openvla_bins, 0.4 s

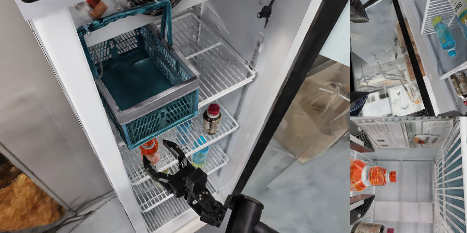R -64 101 872, -65 -63 43, 76 -54 36, 72. L 27 395 876, 71 -37 60, 42 -46 -78, 106. Camera 1177, 0 -56 -83

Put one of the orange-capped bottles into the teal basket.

115 113 138 128 128 128 171 128 128 128 128 128 128 255
